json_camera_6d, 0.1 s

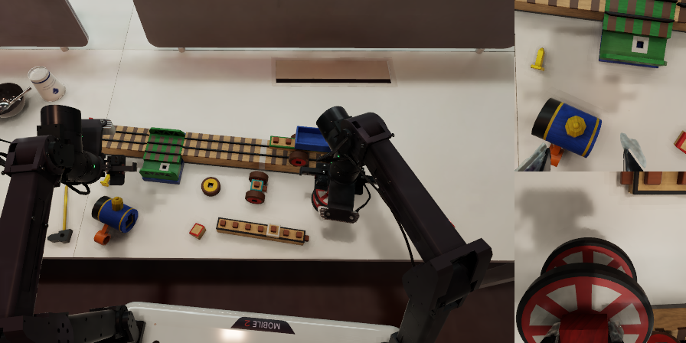R 175 40 796, 1 43 90, -99 -14 7, 26. L -322 4 751, 0 11 99, 100 0 0, 47. Camera 878, 0 -44 -90
{"right": {"position": [0.175, 0.040, 0.796], "rotation": [-0.159, 0.890, -0.428, -0.987, -0.140, 0.074], "gripper": 0.026}, "left": {"position": [-0.322, 0.004, 0.751], "rotation": [0.005, -0.994, 0.106, 1.000, 0.004, -0.005], "gripper": 0.047}}

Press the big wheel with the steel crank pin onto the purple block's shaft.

{"right": {"position": [0.179, 0.047, 0.811], "rotation": [0.026, 0.904, -0.426, -1.000, 0.026, -0.006], "gripper": 0.000}, "left": {"position": [-0.322, 0.004, 0.751], "rotation": [0.005, -0.995, 0.105, 1.000, 0.004, -0.005], "gripper": 0.047}}
